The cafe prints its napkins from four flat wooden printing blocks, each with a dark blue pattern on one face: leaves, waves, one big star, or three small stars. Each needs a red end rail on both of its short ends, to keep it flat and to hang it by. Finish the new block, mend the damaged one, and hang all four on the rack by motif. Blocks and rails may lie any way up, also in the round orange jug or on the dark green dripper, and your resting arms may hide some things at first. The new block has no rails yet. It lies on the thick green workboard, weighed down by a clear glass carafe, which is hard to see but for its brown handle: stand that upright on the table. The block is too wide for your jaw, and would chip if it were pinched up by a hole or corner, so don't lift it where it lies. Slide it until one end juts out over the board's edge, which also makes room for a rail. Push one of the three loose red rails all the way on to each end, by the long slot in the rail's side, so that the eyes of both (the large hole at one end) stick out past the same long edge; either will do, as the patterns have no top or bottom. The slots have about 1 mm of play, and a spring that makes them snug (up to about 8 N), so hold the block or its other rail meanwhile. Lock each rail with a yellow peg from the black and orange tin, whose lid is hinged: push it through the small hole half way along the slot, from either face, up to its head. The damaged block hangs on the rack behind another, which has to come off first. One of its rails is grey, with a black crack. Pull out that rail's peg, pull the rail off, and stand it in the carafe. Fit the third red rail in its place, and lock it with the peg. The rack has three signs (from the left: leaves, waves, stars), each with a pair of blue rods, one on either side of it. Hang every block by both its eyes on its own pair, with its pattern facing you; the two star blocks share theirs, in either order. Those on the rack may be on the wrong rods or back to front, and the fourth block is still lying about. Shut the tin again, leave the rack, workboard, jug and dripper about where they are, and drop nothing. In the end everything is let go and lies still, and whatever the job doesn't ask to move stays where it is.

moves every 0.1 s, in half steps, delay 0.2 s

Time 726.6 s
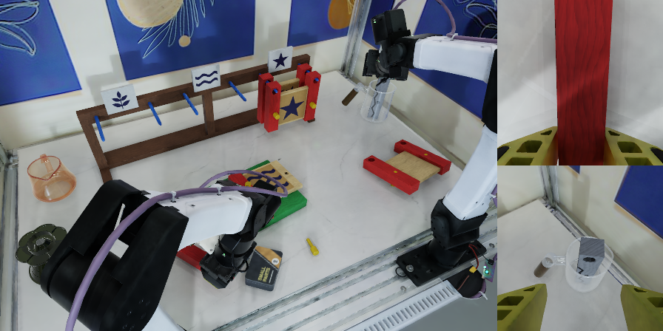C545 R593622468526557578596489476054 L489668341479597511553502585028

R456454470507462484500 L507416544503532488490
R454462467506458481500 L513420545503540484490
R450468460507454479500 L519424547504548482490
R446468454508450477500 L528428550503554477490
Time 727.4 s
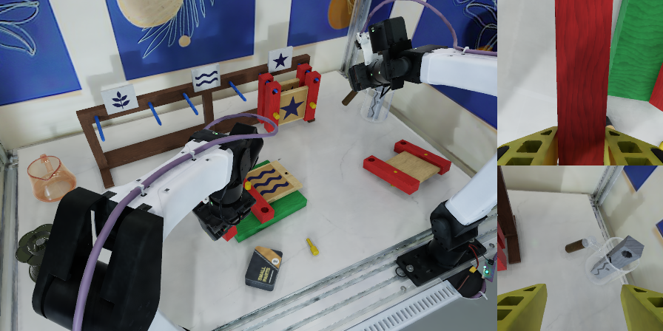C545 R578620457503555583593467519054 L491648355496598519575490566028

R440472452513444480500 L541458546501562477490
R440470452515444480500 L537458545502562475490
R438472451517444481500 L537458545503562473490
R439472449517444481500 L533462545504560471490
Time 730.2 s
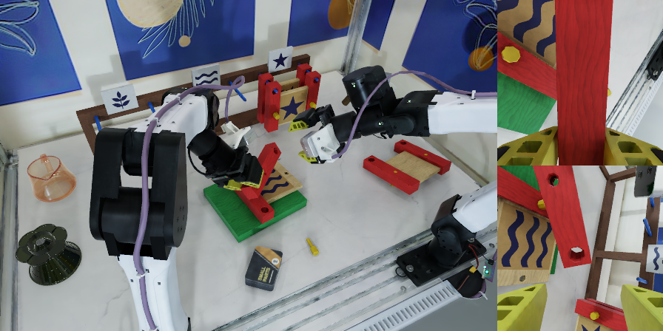C545 R527630396419554522455418537054 L506640375560580502577444469028

R485500460505476502500
R483502460505476502500
R486504463504478502500
R487504464504480502500
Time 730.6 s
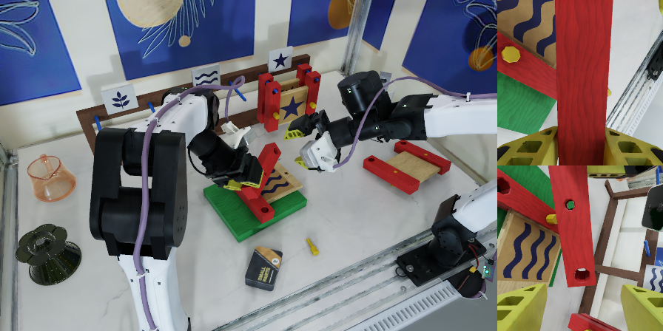C545 R525632392418554517451417528054 L506640375560580502577444469028

R488502467501480503500
R489500465501480503500
R488502467501480503500
R491500470501484503500
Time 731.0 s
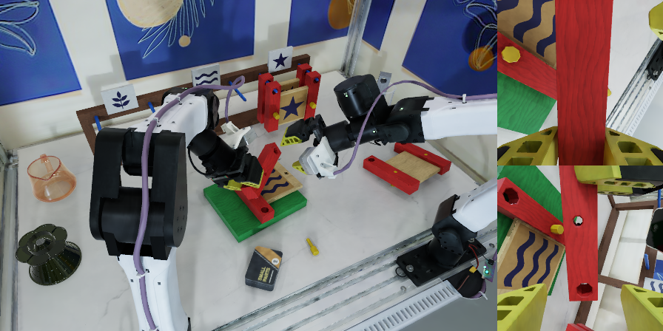C545 R524633389417555513449417523054 L506640375560580502577444469028

R494498473499488502500
R496496479498490504500
R497496481498490504500
R499496482497492503500
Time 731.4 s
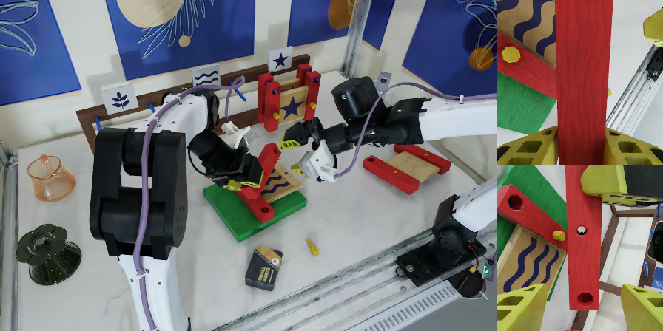C545 R523634388417555510448417519054 L506640375560580502577444469028

R499496482497492503500
R497496486497494503500
R499496488
R499494493
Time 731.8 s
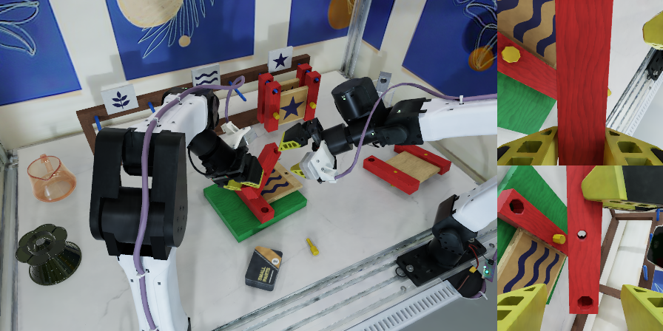C545 R523634387416554508448417519054 L506640375560580502577444469028

R500494496
R501494498
R502496501
R502496501
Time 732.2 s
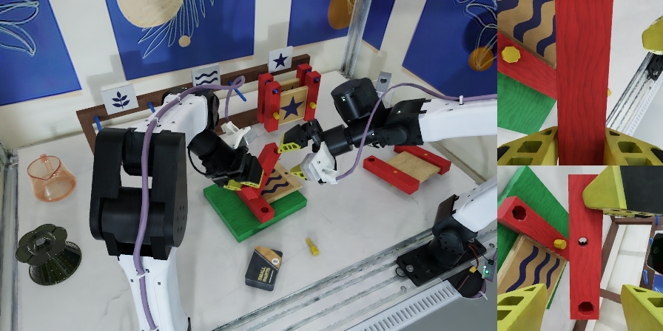C545 R522634385416554506448417519054 L506640375560580502577444468028

R502496501
R502494501
R501494503
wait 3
R485510504
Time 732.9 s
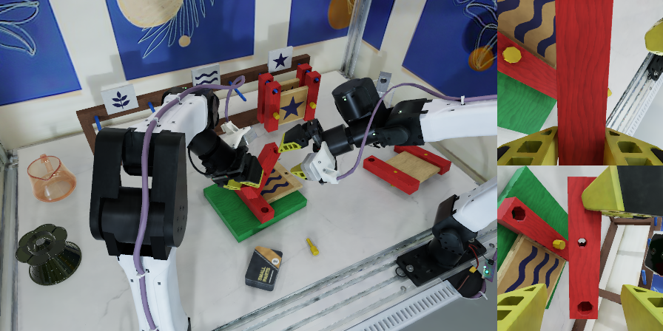C545 R522633385416554506448416518054 L506640375559581502577444468028

R472516505
R469520506
R466526507
R468520512
R468518512
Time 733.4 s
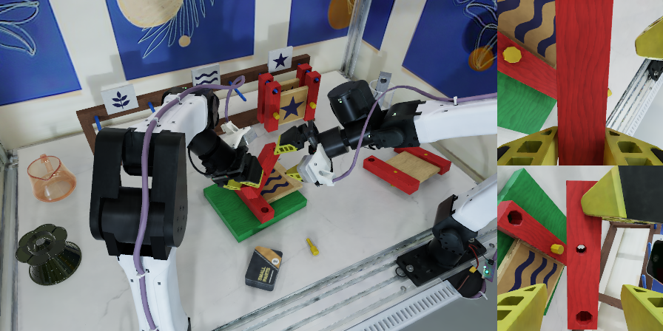C545 R520635385415553505448416518054 L506640375559581502577444469028

R474512515
R476510516
R475508517502506501500
R475510517500506500500
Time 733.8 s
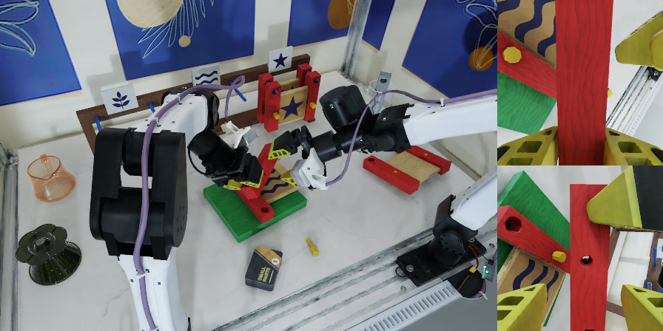C545 R517638384415553503448416518054 L506640375559581502577444469028

R473512517501506498500
R476506516503506499500
R480500515502506501500
R483496519502508501500
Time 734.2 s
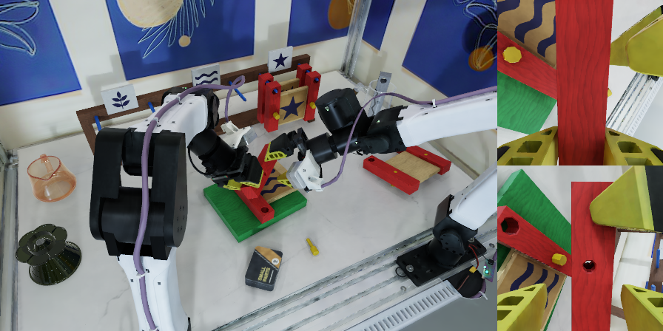C545 R515640384416553502448417518054 L506640375559581502577444469028

R486496518502508501500
R486498518503508499500
R486498518503508499500
R489498515503506499500
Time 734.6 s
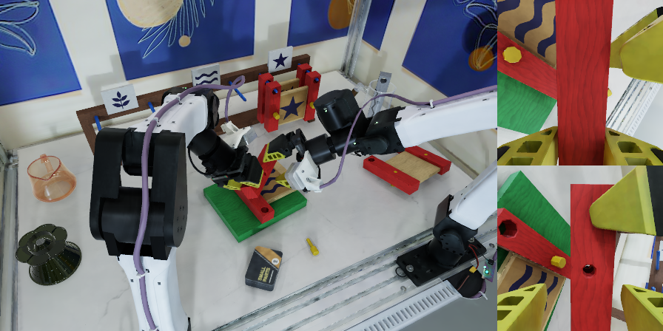C545 R514640384415553502448416518054 L506640375559581502577444469028

R494498508
R498500505
hold
hold
